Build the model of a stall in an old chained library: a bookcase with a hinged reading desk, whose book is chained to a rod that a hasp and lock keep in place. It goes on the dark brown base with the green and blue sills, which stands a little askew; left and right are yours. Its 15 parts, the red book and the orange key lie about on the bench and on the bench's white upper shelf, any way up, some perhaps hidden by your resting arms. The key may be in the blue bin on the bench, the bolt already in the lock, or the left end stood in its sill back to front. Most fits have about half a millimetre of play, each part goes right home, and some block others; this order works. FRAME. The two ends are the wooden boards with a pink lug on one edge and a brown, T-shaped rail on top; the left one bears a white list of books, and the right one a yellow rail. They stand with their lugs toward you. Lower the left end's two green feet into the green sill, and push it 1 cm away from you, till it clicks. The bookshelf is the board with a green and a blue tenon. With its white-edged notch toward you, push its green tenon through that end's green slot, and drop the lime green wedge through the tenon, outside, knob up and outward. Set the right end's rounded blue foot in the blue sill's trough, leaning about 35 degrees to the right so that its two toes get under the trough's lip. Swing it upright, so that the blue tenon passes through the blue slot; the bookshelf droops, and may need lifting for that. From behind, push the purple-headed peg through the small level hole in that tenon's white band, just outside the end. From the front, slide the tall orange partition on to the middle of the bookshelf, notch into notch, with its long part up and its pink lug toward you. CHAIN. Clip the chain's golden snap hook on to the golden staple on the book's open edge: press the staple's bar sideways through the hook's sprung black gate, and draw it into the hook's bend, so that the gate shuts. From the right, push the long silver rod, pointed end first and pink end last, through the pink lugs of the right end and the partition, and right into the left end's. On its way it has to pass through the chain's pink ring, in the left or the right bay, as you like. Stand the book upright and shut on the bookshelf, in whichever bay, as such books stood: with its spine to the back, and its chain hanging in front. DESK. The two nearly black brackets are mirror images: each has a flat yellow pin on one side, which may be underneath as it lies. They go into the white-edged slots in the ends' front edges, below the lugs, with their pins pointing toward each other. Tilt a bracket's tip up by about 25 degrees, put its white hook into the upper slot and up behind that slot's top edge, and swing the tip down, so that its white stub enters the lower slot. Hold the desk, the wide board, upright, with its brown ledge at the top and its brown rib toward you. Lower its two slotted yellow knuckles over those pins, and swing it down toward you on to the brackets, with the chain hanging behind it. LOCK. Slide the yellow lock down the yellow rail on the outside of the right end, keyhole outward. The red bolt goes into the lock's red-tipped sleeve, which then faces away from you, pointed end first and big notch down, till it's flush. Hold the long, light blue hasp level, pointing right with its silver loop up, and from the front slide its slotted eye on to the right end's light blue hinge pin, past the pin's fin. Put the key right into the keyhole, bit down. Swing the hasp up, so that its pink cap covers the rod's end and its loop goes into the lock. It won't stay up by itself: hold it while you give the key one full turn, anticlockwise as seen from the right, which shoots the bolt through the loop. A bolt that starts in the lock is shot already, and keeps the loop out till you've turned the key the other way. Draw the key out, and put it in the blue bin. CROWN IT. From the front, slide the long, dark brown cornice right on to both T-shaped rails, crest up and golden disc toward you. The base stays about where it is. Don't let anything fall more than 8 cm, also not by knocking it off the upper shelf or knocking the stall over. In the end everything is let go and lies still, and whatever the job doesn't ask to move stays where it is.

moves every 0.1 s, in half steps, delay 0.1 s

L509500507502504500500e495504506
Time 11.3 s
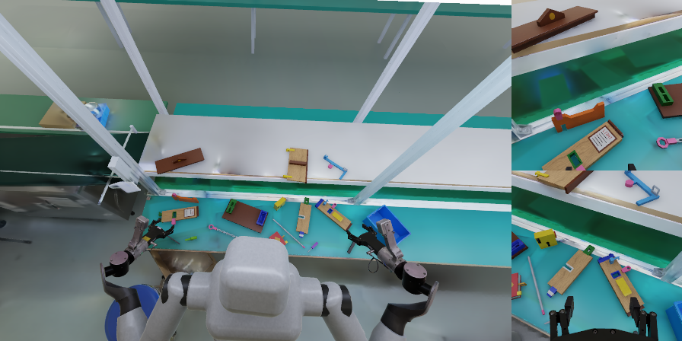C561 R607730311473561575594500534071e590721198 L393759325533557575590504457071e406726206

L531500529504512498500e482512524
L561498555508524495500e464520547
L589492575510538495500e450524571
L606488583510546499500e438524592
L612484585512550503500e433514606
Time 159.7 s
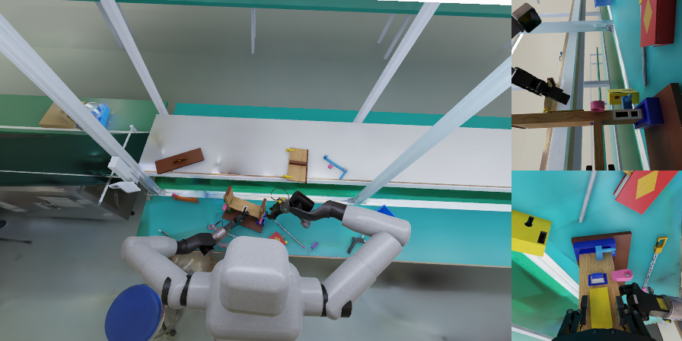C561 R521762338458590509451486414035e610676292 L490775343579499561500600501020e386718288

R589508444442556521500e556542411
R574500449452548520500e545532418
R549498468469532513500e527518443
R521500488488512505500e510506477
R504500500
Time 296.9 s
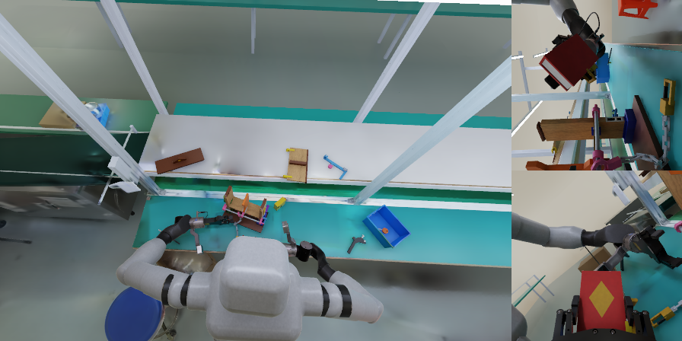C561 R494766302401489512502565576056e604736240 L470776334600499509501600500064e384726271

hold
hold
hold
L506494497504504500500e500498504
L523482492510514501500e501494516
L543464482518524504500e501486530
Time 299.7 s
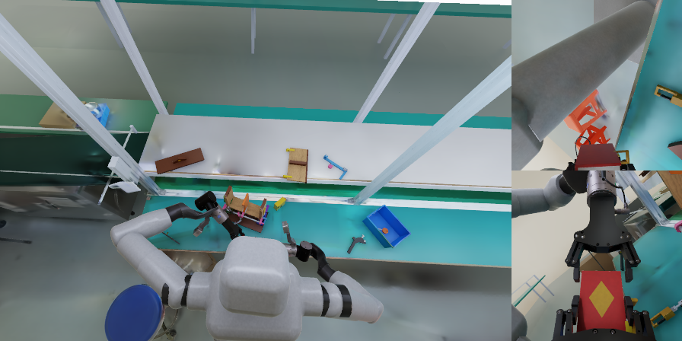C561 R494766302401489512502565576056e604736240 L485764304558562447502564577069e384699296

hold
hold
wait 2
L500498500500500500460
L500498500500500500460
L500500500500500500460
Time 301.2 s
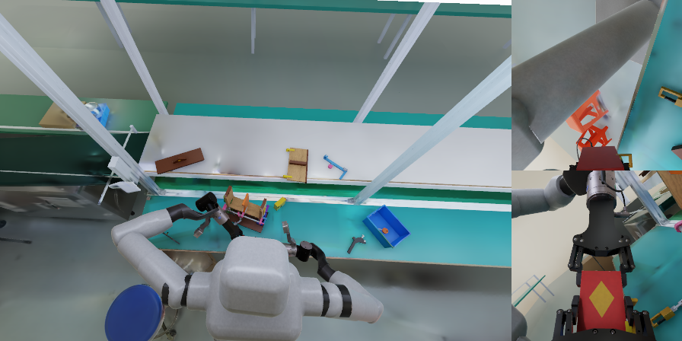C561 R494766302401489512502565576056e604736240 L486764303558561447502565576056e384700297

R500500500500500500514
R500500500500500500512
hold
hold
hold
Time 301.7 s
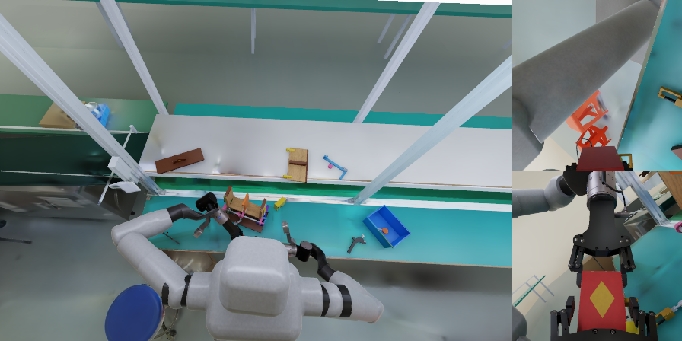C561 R494766302401489512502564576069e604736240 L486764303558561447502565576056e384700297

R524504498e510490497
R566508492e527470492
R578514493e533464489
R544514496e518478494
R514506499
R504502502
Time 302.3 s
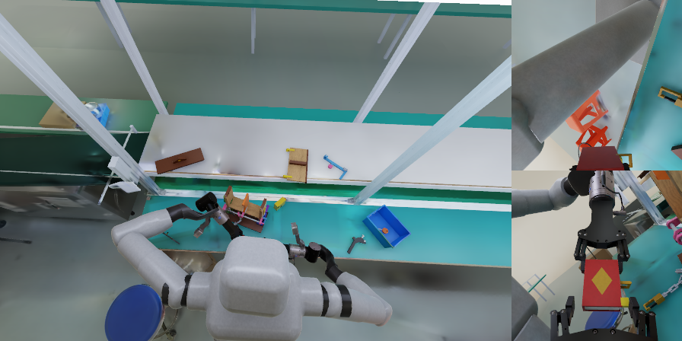C561 R504767301401489511502564577069e608731239 L486764303558561447502565576056e384700297

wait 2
R502500502e500500498
R507498507502502498500e499500494
R513496515504504496500e499500488
R518492521504506496500e496500482
R527490528505508494500e494500476
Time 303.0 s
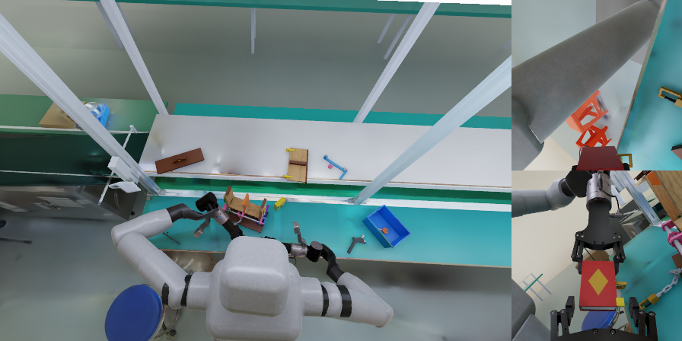C561 R507767303401491513504563577069e608731237 L486764303558561447502565576056e384700297

R535492531507510489500e493498470
R545492536507512487500e493496464
R553494538507514485500e493496460
R565494536506516481500e492492457
R577496535506518479500e492488455
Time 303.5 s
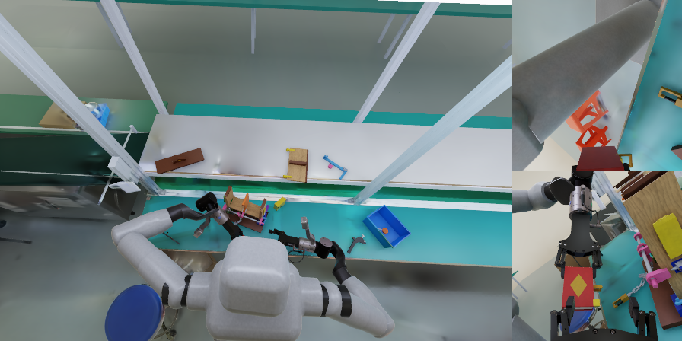C561 R518765312403501523519557580069e606730229 L486764303558561447502565576056e384700297

R587498535504520476500e492486453
R597502528502520472500e490484451
R606502523503522470500e490480451
R612502516501522470500e492476453
R617502510499522468500e492474455
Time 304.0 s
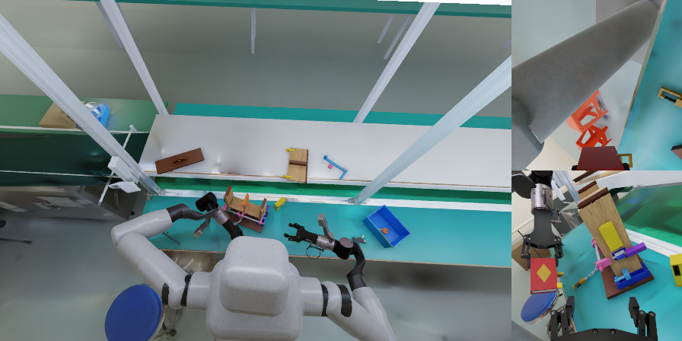C561 R542765319411523539546546576069e604726218 L486764303558561447502565576056e384700297

R619500504497522466500e490472455
R616496496495522466500e490472457
R614492492495520466500e491472461
R607490489495520468500e491472465
R595488486496518472500e493474468
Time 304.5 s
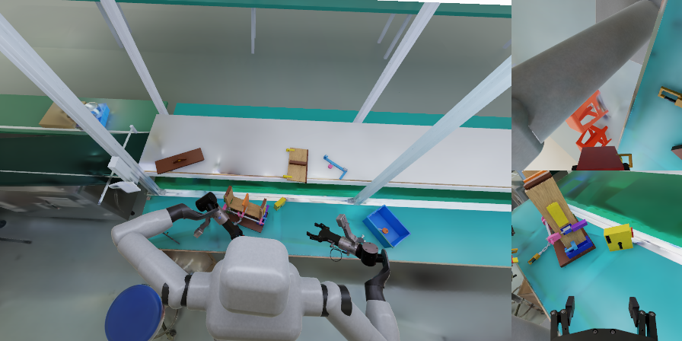C561 R572765320431549553571531564069e602720208 L486764303558561447502565576056e384700297

R581488485496514474500e494476474
R567488486496512478500e494480480
R549490488497508484500e495486484
R529496491499506492500e497492490
R512498497e498496496
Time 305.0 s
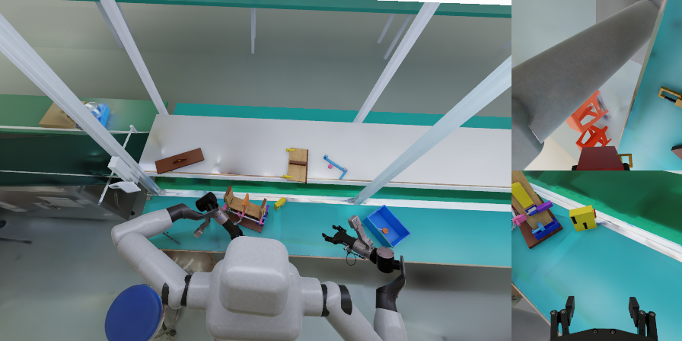C561 R589762317447562558581519555069e601715202 L486764303558561447502565576056e384700297

hold
hold
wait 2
L502498500e500502498
L510494501498496496490e498506496
L520490502495490492490e497512492
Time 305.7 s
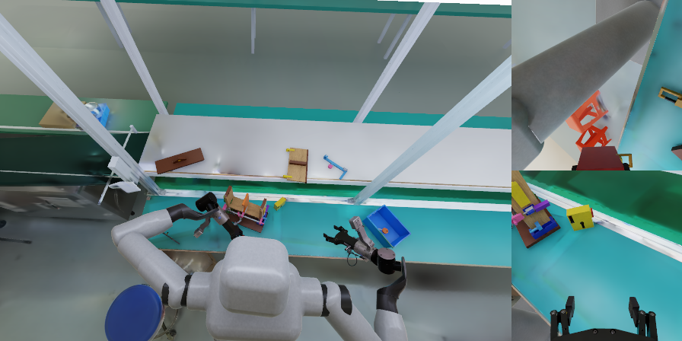C561 R590762316448562559582518554069e601714202 L486764303559561447502565576056e384700296

L527486506493484491490e495520486
L531480507491480489490e494528480
L533476509487478487490e494532476
L533474513485474487490e494534472
L530474519483470487490e493536464
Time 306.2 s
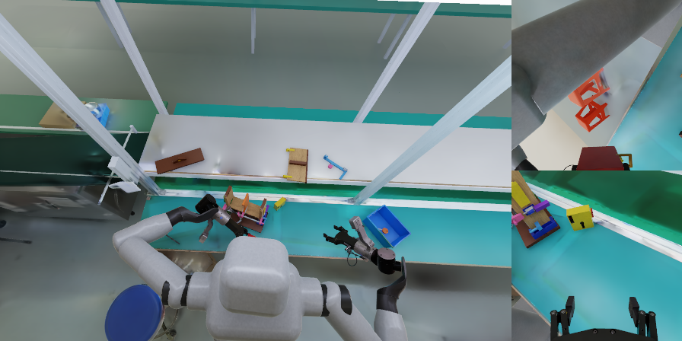C561 R590762316448562559582518554069e601714202 L494759305573550453496571570056e383706292

L522474522479466488490e490538459
L514476525475464490490e490536453
L504478528475464490490e490534449
L493482531473464492490e489530445
L481488532469464495490e489524441
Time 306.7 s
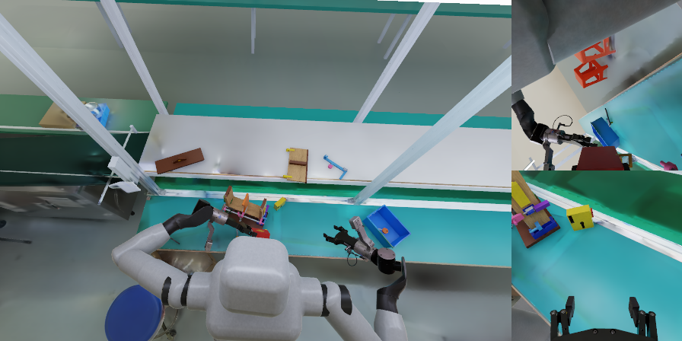C561 R590762316448562559582518554069e601714202 L499752312590534471485585550056e381715281

L472494529470466497490e489520439
L462500523470468501490e488514437
L454502520468468501490e488506435
L449506514468472503490e488500435
L444510505468476505490e489494439
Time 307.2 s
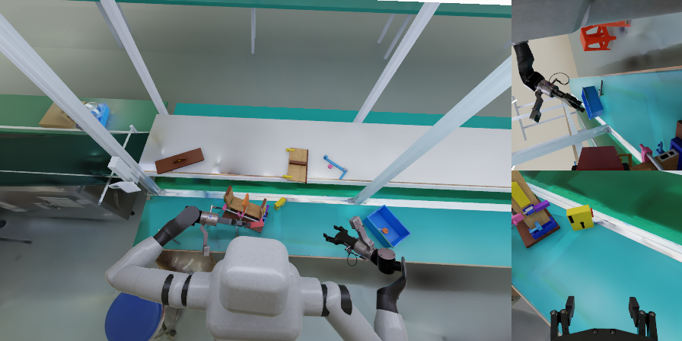C561 R590762316448562559582518554069e601714202 L490750320596527491475595517056e378719265

L442510499470478505490e489488441
L441512493472480506490e489482443
L443510489474484506490e490480449
L446506485476488506490e490478455
L450506480478490506490e491476461
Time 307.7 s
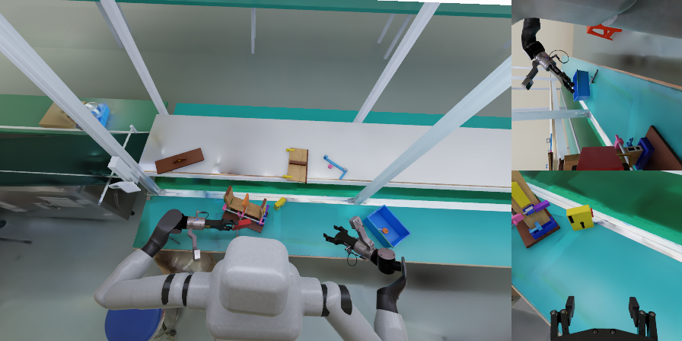C561 R590762316448562559582518554069e601714202 L476752319595530501471595487056e376716252

L456504478480492506490e491474465
L462502479482494506490e493474470
L468500481486496505490e494478476
L472498480488498505490e494480480
L479498484490500503490e497482486
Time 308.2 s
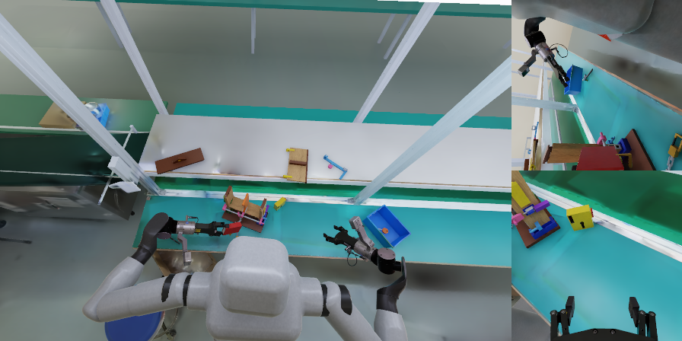C561 R590762316448562559582518554069e601714202 L466753315594534502468590470056e374710244

L485498487494500503490e497486492
L491500493e497492494
L498500496e500496498
hold
hold
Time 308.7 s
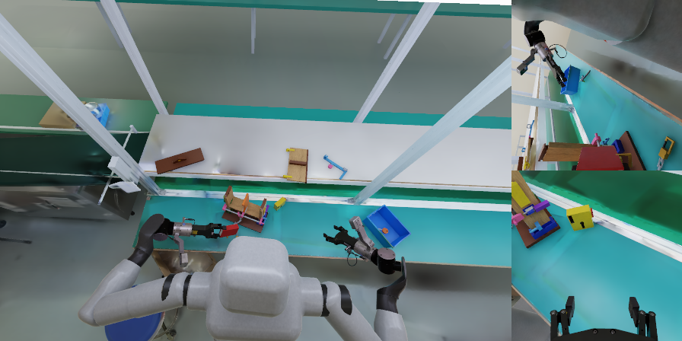C561 R590762316448562559582518554069e601714202 L463753313593535501467588466056e374708241

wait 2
L499496508500496500490e500500498
L495490535500480498490e508512481
L486486565498460496490e519528460
L467484581495446492490e529536443
L445484583491438493490e538538432
L424490573485436493490e544534428
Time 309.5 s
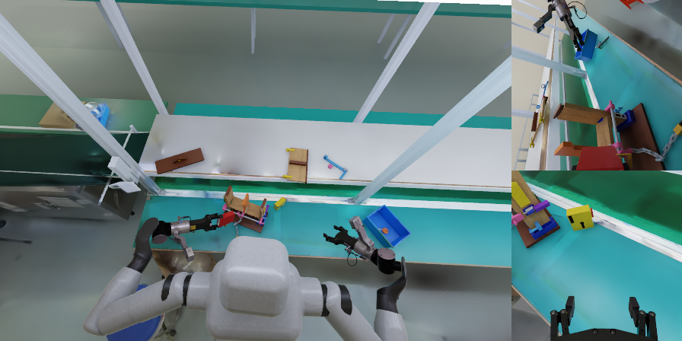C561 R590762316448562559582518554069e601714202 L458750327589533530482588456056e378713233

L418494553483442493490e544526434
L425500533483454493490e538518447
L451500516490472495490e525510466
L480500506498488498490e511502485
hold
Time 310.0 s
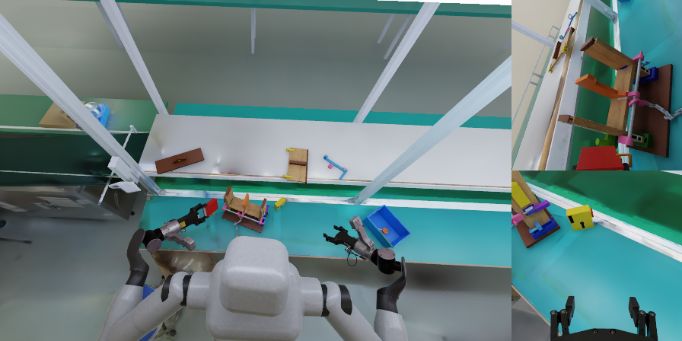C561 R590762316448562559582518554069e601714202 L441749338573535558506582443056e386718221

hold
hold
hold
R500500500500498500460
R498500500500498500460
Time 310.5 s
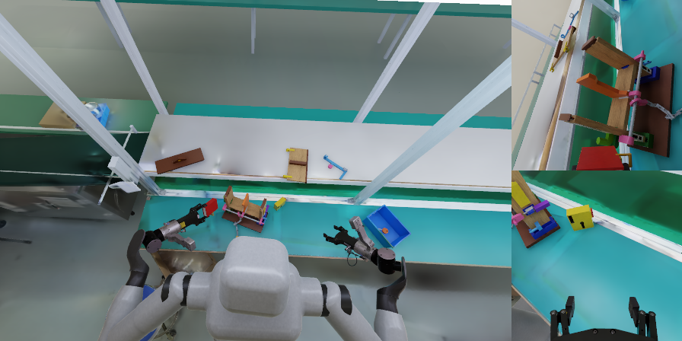C561 R590762316448562559582518554063e601714202 L441749338573535559507582443056e386718220

R498500500500500500469
R498500500500500500488
hold
hold
hold
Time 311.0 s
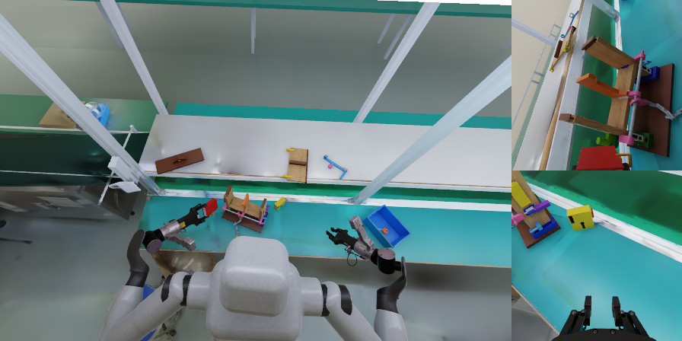C561 R590762316448562559582518554026e601714202 L441749338573535559507582443056e386718220

R496500502e502500504
R485500507500496502500e505506508
R465498515503492506500e505514516
R448496525505488510500e506522524
R432494530507484513500e509528531
R419490533507482515500e509532539
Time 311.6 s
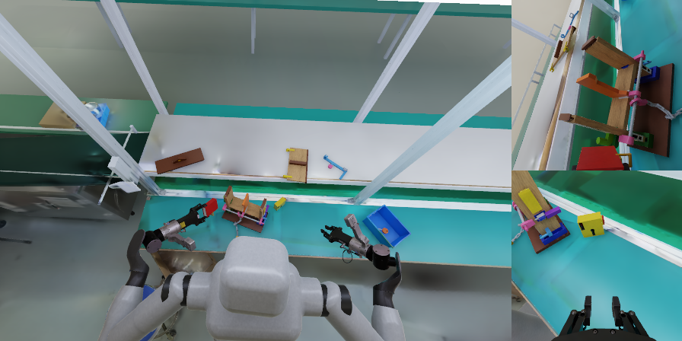C561 R582762320441558556577521560026e602717206 L441749338573535559507582443056e386718220

R407486536507478515500e510536545
R395480535510474517500e513536555
R388474532511472515500e513534561
R384470526509468515500e514532567
R379466521509466513500e515528575
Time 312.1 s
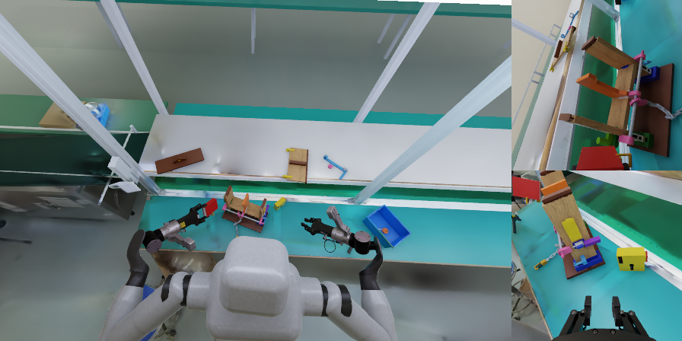C561 R556758327422545544559527576026e605726218 L441749338573535559507582443056e386718220

R381464512511464511500e515522579
R384464500511462509500e515516581
R393468491508462505500e515508583
R402472484508462501500e515502583
R412478476508462499500e515494583
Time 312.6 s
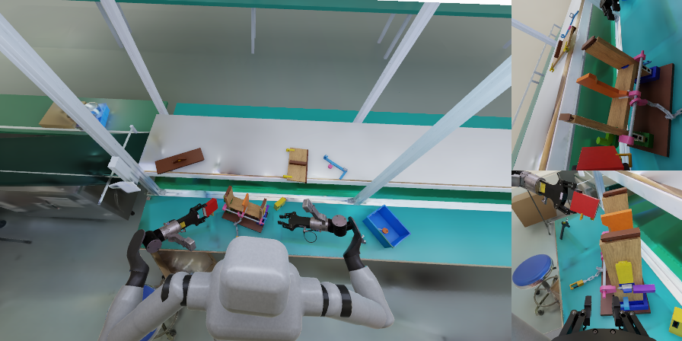C561 R526750327408535519528525593026e609730238 L441749338573535559507582443056e386718220

R423484471506464495500e515486581
R437492467503466492500e515478577
R451498464505468490500e514474571
R465504465505470488500e514468565
R475508466503472488500e513466559
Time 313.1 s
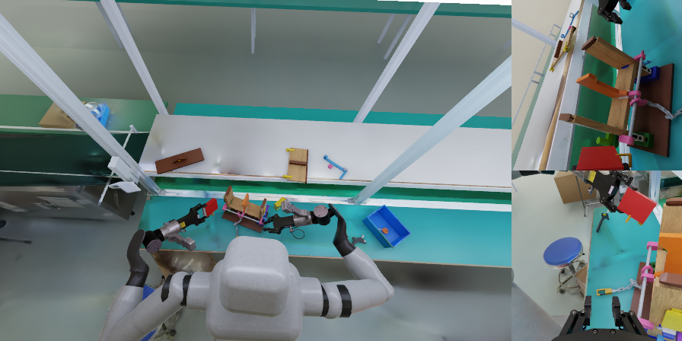C561 R509749318409540491500521598026e612726256 L441749338573535559507582443056e386718220

R487512471503476486500e511464553
R496516474501480484500e510462545
R502516478501482486500e509462539
R508516481501484486500e509464531
R513516485501488488500e508468523
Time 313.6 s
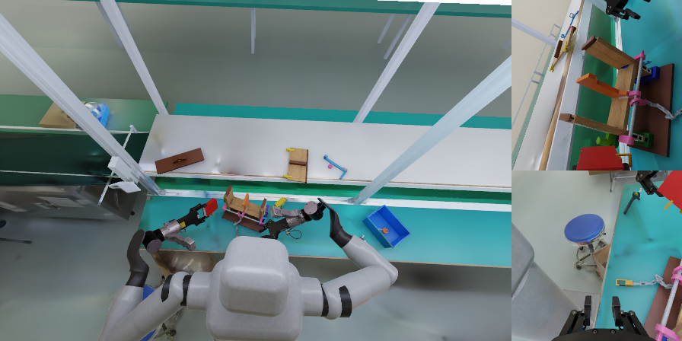C561 R507753310418551474483522596026e615717268 L441749338573535559507582443056e386718220

R513514489501492490500e508472517
R511512493501494490500e505478514
R510508495501496492500e503484510
R506504497e503490506
R504502500e500494502
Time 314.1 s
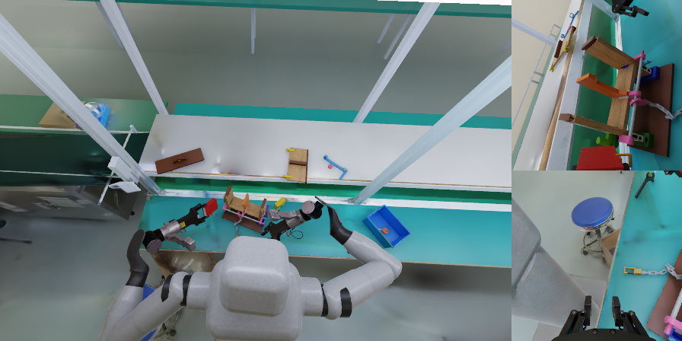C561 R509756307424557469479523595026e616712272 L441749338573535559507582443056e386718220

hold
hold
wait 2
R494500501502496500500e495502508
R476504500508488501500e484508527
R452510498518476502500e470512553
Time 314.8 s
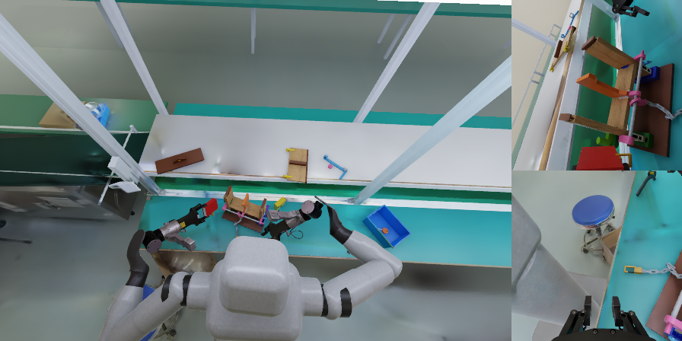C561 R508756307425558468477522595026e615711275 L441749338573535559507582443056e386718220

R431514494528462502500e454512576
R419518491536452499500e436504598
R415524487544442494500e421488609
R420534485549434490500e406470617
R435542488555428483500e393448614
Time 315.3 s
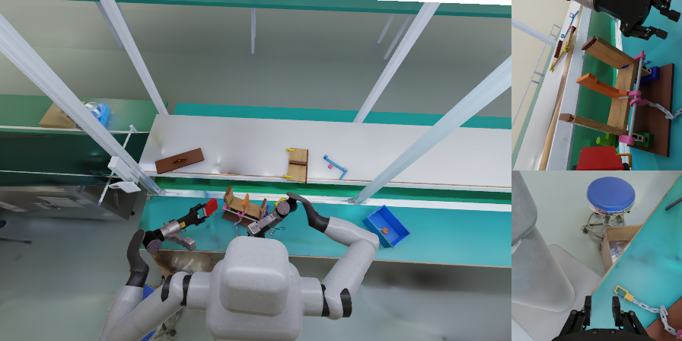C561 R490762305441571461440495580026e601711295 L441749338573535559507582443056e386718220

R456552500558426477500e386430602
R477554516560426473500e385416584
R499552534558430469500e387410564
R514544547553438467500e396412545
R521532556548450470500e412422528
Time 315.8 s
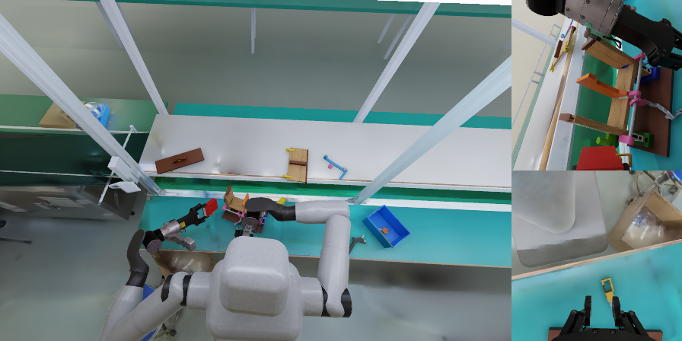C561 R484776308482596480403486520026e574694317 L441749338573535559507582443056e386718220

R521518552536462475500e433440514
R515508535521478484500e458464506
R505502516509492493500e484484501
R500500504
hold
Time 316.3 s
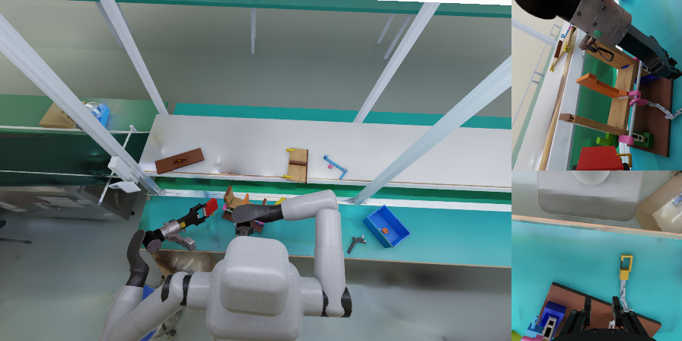C561 R487780317499600499400499495026e561683320 L441749338573535559507582443056e386718220

hold
hold
R488514503e486512501
R458544506e456536502
R436566502e432556500
R443556493e442548497
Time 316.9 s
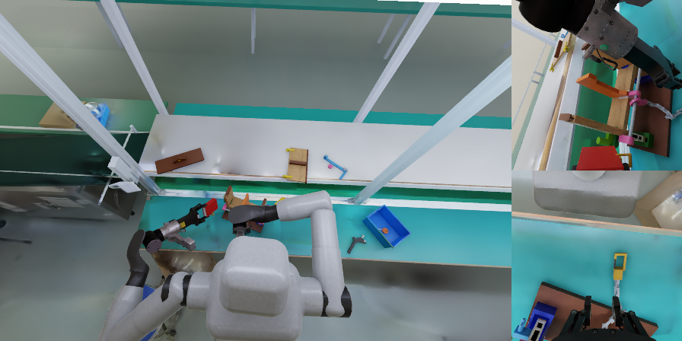C561 R482785319500600500400500495026e556686320 L441749338573535559507582443056e386718220

R473528492e472524496
R494508497
hold
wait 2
R498522500e500522498
R498560500e499556492
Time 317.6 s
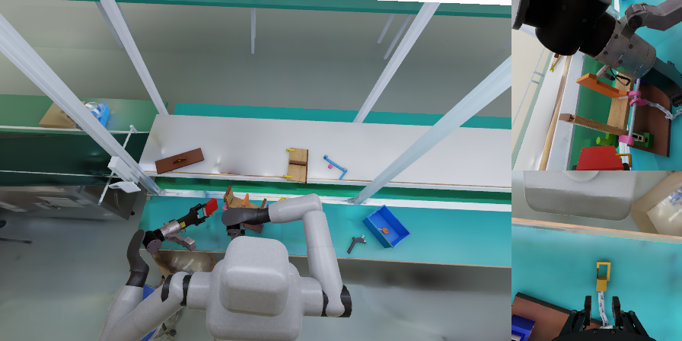C561 R477791318500600500400500495026e550692320 L441749338573535559507582443056e386718220

R499568494e499564488
R503540488e499536492
R499510492
hold
hold
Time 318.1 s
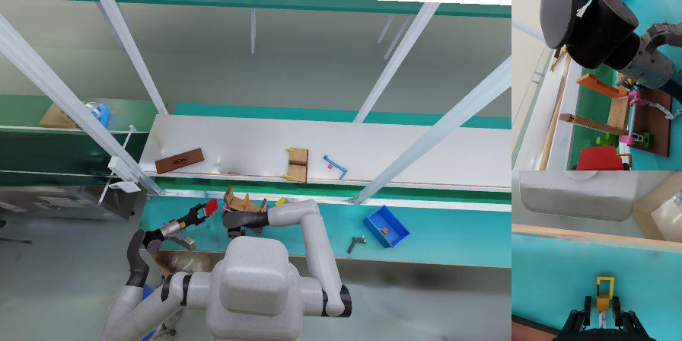C561 R477800318500600500400500495026e549701318 L441749338573535559507582443056e386718220

hold
R500502500498498500474
R500504500498498500474
R500502500500500500486
R500502500500500500487
R500502498500500500487
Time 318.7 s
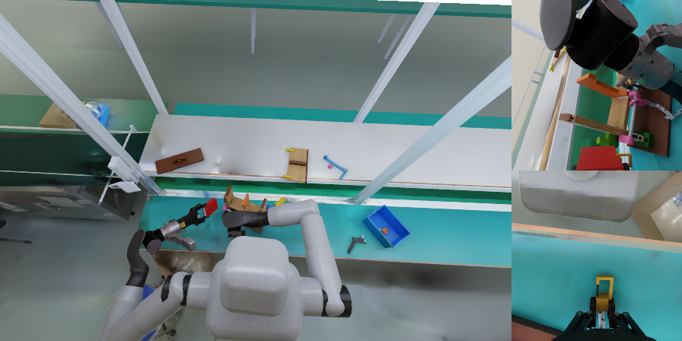C561 R477800318500600499400500495014e549701318 L441749338573535559507582443056e386718220

R500502498500500500487
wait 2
R497498494496504502490e506502499
R486490481489518511490e520508498
R473476468480536520490e540514497
R465456465472550527490e556520495
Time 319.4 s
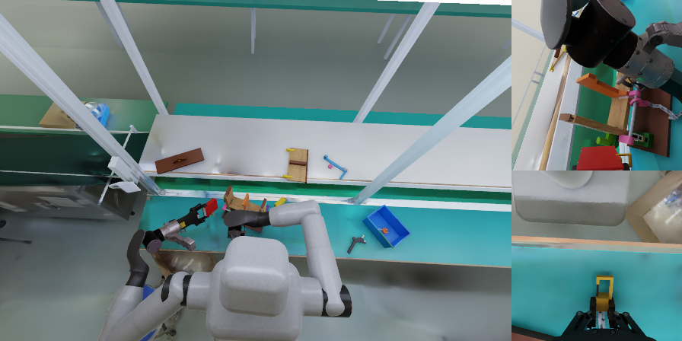C561 R475799315494600494400494505014e552702318 L441749338573535559507582443056e386718220

R459436471467562531490e569524490
R465420485463570531490e579526483
R476410500460576528490e586526476
R493404517458578524490e590526470
R512404527460574520490e591522464
